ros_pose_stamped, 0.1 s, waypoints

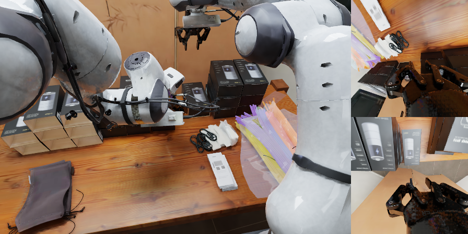R 764 -221 249, 12 0 -99, 2 100 0, 49. L 482 -100 125, 29 -33 -90, 29 93 -24, 51. Camera -117 6 720, 70 -12 -70, -17 -99 0
right_pose: {position: {x: 0.7636, y: -0.2211, z: 0.2488}, orientation: {x: 0.010, y: 0.998, z: 0.000, w: 0.060}}
right_gripper: {position: 0.0493}
left_pose: {position: {x: 0.4819, y: -0.1001, z: 0.1246}, orientation: {x: 0.123, y: 0.966, z: -0.147, w: 0.171}}
left_gripper: {position: 0.0506}

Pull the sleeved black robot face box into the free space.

right_pose: {position: {x: 0.7748, y: -0.2192, z: 0.2321}, orientation: {x: 0.014, y: 0.999, z: -0.001, w: 0.052}}
right_gripper: {position: 0.0499}
left_pose: {position: {x: 0.4914, y: -0.1349, z: 0.1133}, orientation: {x: 0.081, y: 0.966, z: -0.164, w: 0.181}}
left_gripper: {position: 0.0495}
